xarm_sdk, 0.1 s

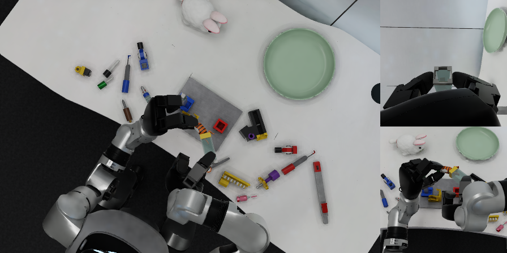R 280 -55 250, 100 -8 -1, -1 -2 -100, 23, tips -10 59 134, -11 91 131, -47 33 64. L 329 12 245, 49 -87 2, 4 5 100, 18, tips 4 69 123, 7 94 130, 44 39 55. Camera 242 -26 1392, 6 4 -100, 50 -87 0
right.set_servo_cartesian([280.2, -54.7, 250.0, -90.6, -1.0, -94.7])
right.set_gripper_position(210)
right.move_thumb(-10.0, 59.0, 133.6)
right.move_index(-10.7, 91.1, 131.4)
right.move_middle(-46.7, 32.7, 64.2)
left.set_servo_cartesian([328.9, 11.8, 245.2, 88.7, 3.7, 29.5])
left.set_gripper_position(157)
left.move_thumb(4.2, 69.1, 122.9)
left.move_index(6.6, 93.7, 129.5)
left.move_middle(44.0, 38.6, 54.9)

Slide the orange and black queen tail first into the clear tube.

right.set_servo_cartesian([280.1, -52.5, 250.7, -90.2, -0.4, -94.6])
right.set_gripper_position(0)
right.move_thumb(-10.0, 59.1, 133.6)
right.move_index(-10.8, 91.4, 131.5)
left.set_servo_cartesian([320.8, 2.5, 248.0, 88.1, 3.1, 27.4])
left.set_gripper_position(0)
left.move_index(6.6, 94.0, 129.6)
